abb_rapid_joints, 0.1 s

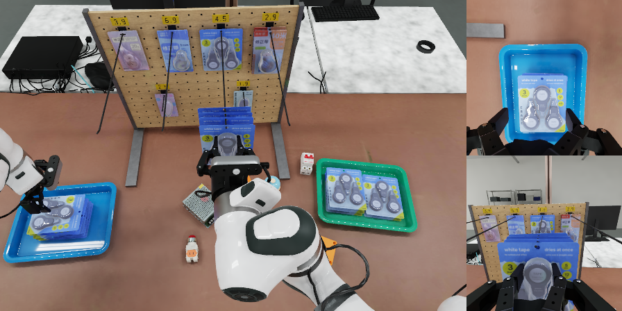R joints -30 -44 81 -123 -56 152 110, 410 11 437, 98 5 -18, 5 -100 0, 47. L joints -4 -22 7 -156 4 136 85, 384 545 186, 0 0 -100, -100 -8 0, 89. Camera -4 -2 1010, 55 0 -84, 0 -100 0
T_ROB_R: MoveAbsJ [-29.7,-43.6,81.5,-122.6,-56.5,151.9,110.1], vmax, fine, tool0;
T_ROB_R: g_MoveTo 47.2;
T_ROB_L: MoveAbsJ [-4.0,-21.7,7.0,-156.2,3.5,135.8,85.2], vmax, fine, tool0;
T_ROB_L: g_MoveTo 88.9;

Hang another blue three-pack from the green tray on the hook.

T_ROB_R: MoveAbsJ [-30.1,-43.9,81.7,-122.2,-56.3,152.0,110.2], vmax, fine, tool0;
T_ROB_R: g_MoveTo 7.4;
T_ROB_L: g_MoveTo 88.8;
